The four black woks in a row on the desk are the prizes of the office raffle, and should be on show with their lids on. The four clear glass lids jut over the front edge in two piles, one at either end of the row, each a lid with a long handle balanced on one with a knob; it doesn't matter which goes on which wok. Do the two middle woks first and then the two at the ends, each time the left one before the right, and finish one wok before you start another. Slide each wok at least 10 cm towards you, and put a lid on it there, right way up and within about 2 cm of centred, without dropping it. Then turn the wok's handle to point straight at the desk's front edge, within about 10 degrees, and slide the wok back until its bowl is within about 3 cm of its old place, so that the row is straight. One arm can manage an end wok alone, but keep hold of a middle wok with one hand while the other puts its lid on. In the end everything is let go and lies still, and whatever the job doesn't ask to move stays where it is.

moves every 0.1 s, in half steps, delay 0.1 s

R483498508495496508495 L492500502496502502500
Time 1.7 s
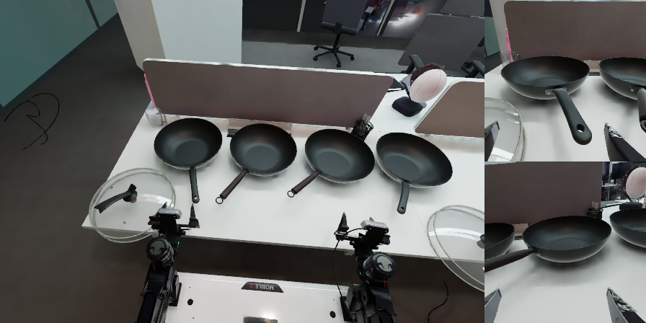C551 R601674337515503599598508485088 L446674351508501600600502492088

R463494516489494517495 L482502502493504503500
R449486524485494523492 L478502505490508505492
R444482528484496528494 L478500505488512507492
R440480530485496531491 L472498506487516508490
R438482529485496531494 L468496508488518511494
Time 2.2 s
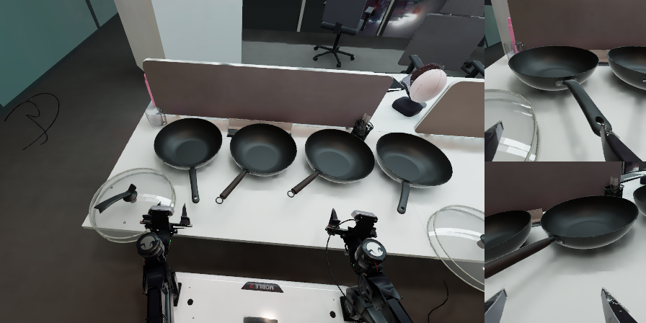C551 R590674342506519598597520490077 L438676352508510599600504492080

R438484529483496530493 L460492510486520515491
R435490530481496528495 L452494512483522515493
R435494530481496526494 L447496511482524517491
R434494528482498524500 L446502510479524517494
R435494527480498523500 L447504508479522517495
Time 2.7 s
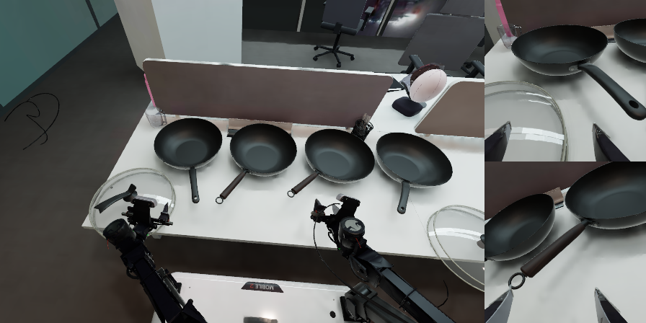C551 R573672349495535594592538490067 L424676355517528595598509480066

R435494527480498523500 L449506509480520516500
R435498527480498520500 L447506508479520515500
R430502526481498519500 L444506509477522514500
R429502525479498517500 L442508508476522515500
R429502525480500516500 L441510507474520514500
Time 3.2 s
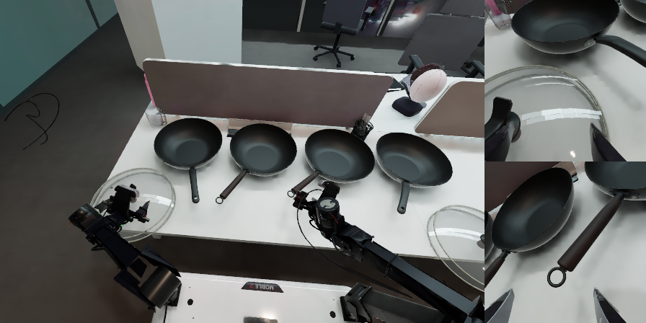C551 R557672356488549587586549485066 L408678358524548584592515465063

R430504523481500514500 L439508506474518514500
R429506521480500513500 L439508506474518514500
R429506518480500513500 L439508506472518513500
R428508515481500511500 L439508506473516511500
R427510512482502510500 L454508501478514507500
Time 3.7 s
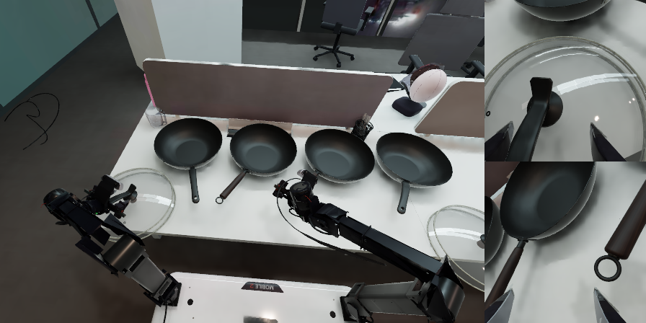C551 R539673363482560578580555477066 L391680362527568568584518449063

R427510512480502509500 L469506499483510504500
R430508512481502507500 L478502500486508503500
R430510509481502507500 L491500499492506502500
R427512505482502505500
R430512505482502505500 L507498497
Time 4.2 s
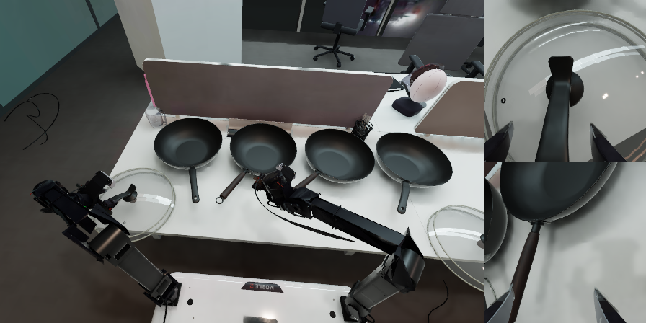C551 R521675367479569569577555468066 L383682362527576559580516442063

R430514505482502505500 L506496499
R430514505483504504500 L506496499
R432514501483504504500 L506498499
R460510495487502501500
R469508496490502501500
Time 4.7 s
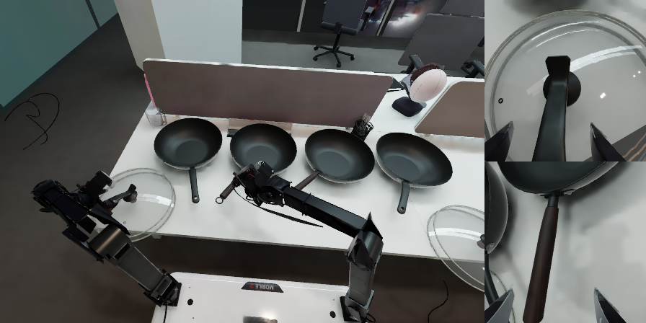C551 R504678369478577560574553460066 L383681362528577558580515442063

R467504500491502499500
R463506498491500499500
R470508495491500499500
R479504496493502500500
R482502495
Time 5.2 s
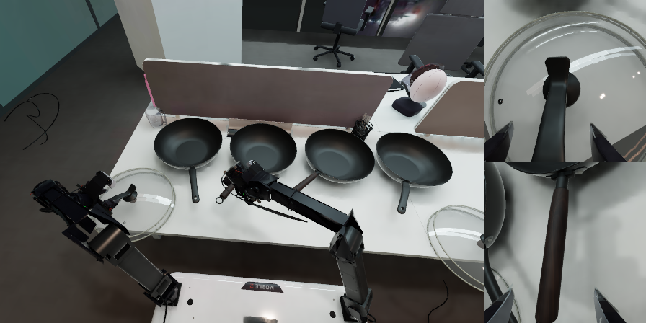C551 R496680370478580556574551456066 L383681362528576558580515442063

R484502495496500499500
R486502496
R488502497496500499500
R486502496
R489502495496500499500
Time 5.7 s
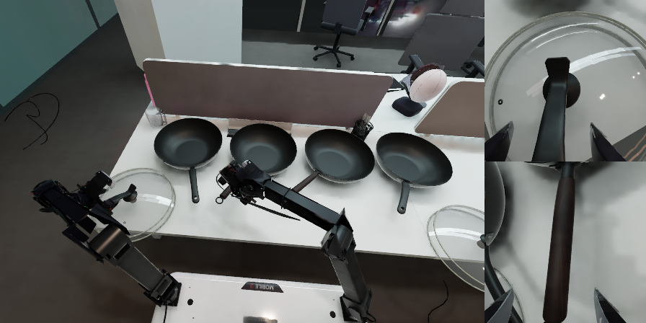C551 R493681370478582554573550454066 L383681362528576558580515442063

R494500494
R499498494
R501498496
R501498496
hold
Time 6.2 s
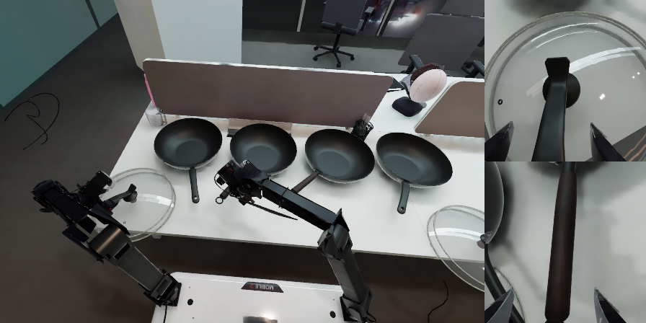C551 R492681370478582552573549453066 L383681362528576558580515442063

hold
hold
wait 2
R491512506 L502512511
R483524511 L505526522
R481540519500500500490 L507540533
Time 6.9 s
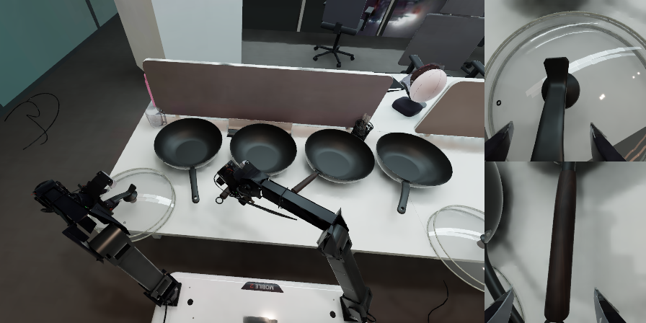C551 R491682370478583552573549453066 L384683363529576558579515441063

R481550521500500500490 L508548536
R486546525502500501489 L505548532500500500493
R490540527502500501493 L501544527501498503493
R495526518502500501460 L499526516501498503460
R497512508502500501460 L496508507501498503460
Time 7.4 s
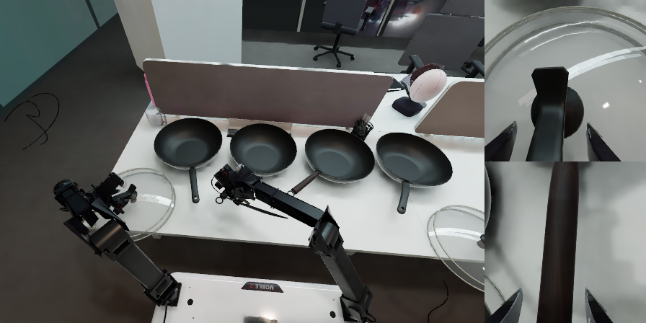C551 R488692374479583552573549452043 L387693369530576558579515440050

R497500505502500501464 L493502503499498502460
R499500504502500501472 L496502499499498502476
R499500504502500501472 L496502499499498502476
R498500503502500501472 L494502501499498502476
R499496487499496502490 L496490499
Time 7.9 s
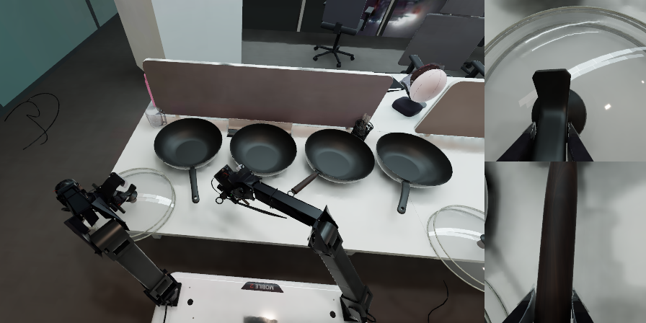C551 R488693374479583552573549452029 L387693370530575559579515440026

R499492468498492503490 L496478499
R498490448496486502490 L497480501
R492488432493482503490 L501482503
R482490421495482504490 L499482504
R475490417495484504490 L498482506
